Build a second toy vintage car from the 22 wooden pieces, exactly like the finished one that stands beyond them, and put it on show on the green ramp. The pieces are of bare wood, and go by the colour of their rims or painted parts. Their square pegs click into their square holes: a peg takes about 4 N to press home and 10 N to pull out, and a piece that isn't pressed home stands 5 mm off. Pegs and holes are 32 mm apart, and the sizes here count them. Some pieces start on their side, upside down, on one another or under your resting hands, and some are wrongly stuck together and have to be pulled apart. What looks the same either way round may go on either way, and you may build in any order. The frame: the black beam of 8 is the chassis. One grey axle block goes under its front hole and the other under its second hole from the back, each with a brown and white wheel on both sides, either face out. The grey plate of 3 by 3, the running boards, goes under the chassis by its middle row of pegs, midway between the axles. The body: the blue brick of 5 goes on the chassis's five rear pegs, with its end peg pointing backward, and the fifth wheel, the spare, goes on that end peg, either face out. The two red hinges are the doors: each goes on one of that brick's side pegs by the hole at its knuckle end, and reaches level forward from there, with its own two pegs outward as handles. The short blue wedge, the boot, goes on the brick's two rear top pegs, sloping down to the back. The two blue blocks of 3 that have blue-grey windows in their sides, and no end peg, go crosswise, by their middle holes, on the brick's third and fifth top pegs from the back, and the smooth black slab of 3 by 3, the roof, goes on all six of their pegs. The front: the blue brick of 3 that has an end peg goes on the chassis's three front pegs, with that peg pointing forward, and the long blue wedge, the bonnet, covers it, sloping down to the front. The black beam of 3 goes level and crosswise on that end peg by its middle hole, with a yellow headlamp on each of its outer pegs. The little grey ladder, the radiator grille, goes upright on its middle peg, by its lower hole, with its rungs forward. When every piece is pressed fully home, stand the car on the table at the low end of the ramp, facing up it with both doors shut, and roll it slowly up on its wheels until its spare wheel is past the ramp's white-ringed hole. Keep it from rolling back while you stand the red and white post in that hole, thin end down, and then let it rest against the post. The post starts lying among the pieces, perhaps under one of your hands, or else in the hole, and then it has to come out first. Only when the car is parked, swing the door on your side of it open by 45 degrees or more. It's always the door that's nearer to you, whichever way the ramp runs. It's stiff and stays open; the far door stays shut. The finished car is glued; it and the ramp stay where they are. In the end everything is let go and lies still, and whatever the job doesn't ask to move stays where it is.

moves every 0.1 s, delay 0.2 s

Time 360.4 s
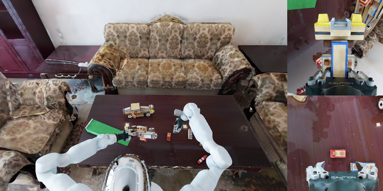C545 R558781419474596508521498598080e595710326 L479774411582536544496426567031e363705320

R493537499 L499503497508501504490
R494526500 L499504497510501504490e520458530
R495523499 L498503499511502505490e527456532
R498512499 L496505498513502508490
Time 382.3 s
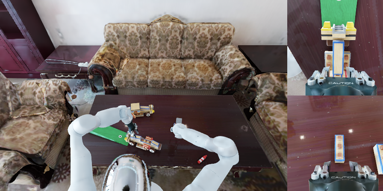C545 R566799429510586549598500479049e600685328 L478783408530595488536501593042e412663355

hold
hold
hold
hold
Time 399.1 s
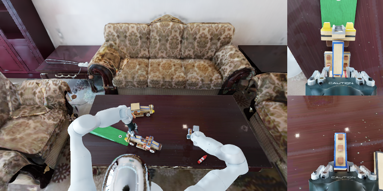C545 R600814420510587549598500480031e608687317 L478783408530595488536500593042e411663355

R469447496500502500490 L467500502
R460440496e512485480 L472500501
R460440494501501501490e510489481 L480500500
R460441494 L491500500
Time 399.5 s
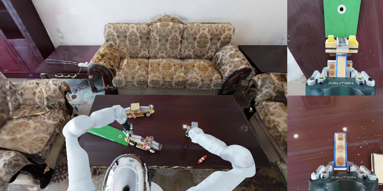C545 R593797418512587548597499478031e611681312 L467783409530594488535500594042e406662353

R457441495501501501490 L497500500
R452448493
R446455491501501501490
R437472487
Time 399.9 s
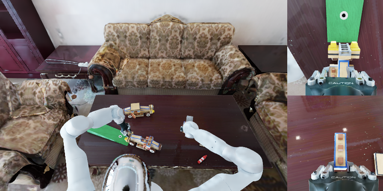C545 R578774415514587547597499474031e613676309 L464783409530594488535501594042e403662352

R433483487501501500490e485506526
R431494484e480512533
R429500484500500501490
R432502484500501500490
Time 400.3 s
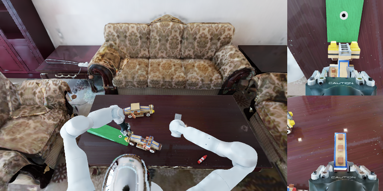C545 R554763410515587548596499471031e608674317 L464783409530594488535501594042e403662352

R432502484500501500490
R433509484499501500490
R436516485499501500490
R440525486500502500490
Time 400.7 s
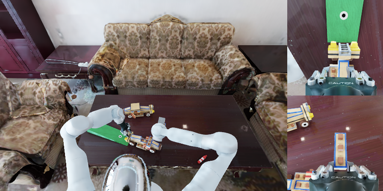C545 R526764404516587547595500468031e594677333 L464783409530595488536500593042e403662352

R443531486
R451533487499502500490
R458531489
R473525494e466507513
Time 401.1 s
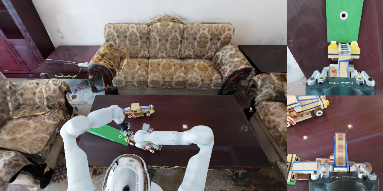C545 R500774398516587547594501466031e574683347 L464783409530595488536500593042e403662352

R485522496e476502508
R497517501
R499516501
R501510500
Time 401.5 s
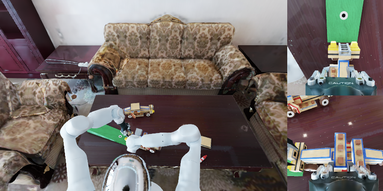C545 R490784395517587546594500465031e562687352 L464783409530595488536500593042e403662352

R500503500
hold
hold
R497500502501500500490
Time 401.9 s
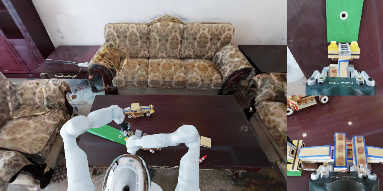C545 R490788395517587546594500465031e561689352 L464783409530595488536500593042e403662352

R495500503502500499490
R495501502
R497502502
R499502501e496495501
Re498495501
